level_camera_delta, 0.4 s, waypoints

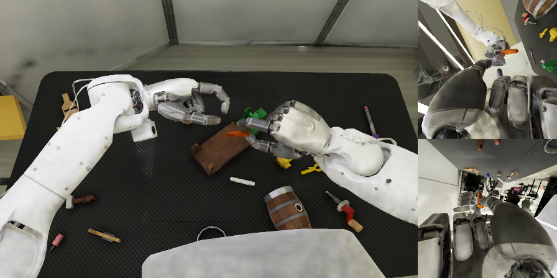R 75 552 272, -81 53 24, 37 79 -49, 6, tips -35 -90 193, -33 -99 192, -18 -77 99, 1 -78 93, 19 -85 82. L 24 517 296, 83 19 -52, 46 29 84, 23, tips -45 82 195, -44 111 196, -21 74 101, -1 77 95, 18 83 84. Camera 786, 0 91 42, 100 0 0

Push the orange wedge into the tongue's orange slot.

R500500500500500500494t500501500 L408570555517453511503t500500500i500500500l500500500
